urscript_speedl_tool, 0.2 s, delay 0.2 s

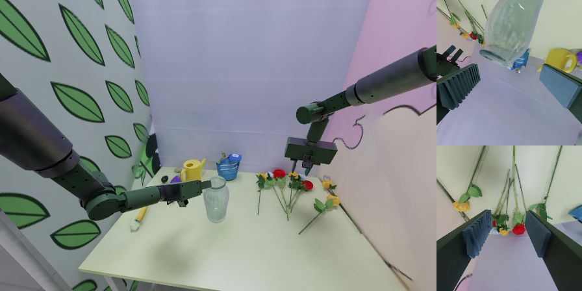R 348 361 529, 7 97 25, -94 -2 34, 46. L -73 349 422, 54 42 73, -83 41 38, 86. Base. Camera 557, 0 42 91, 100 0 0

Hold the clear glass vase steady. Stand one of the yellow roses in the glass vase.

speedl(in_tool([-0.165, 0.002, 0.190, 0.13, 0.12, 0.18]), a=5) # right
rq_move(122) # right
speedl(in_tool([0.023, 0.006, -0.003, 0.52, -0.41, 0.84]), a=5) # left
rq_move(0) # left
set_base([0.000, 0.000, 0.00])
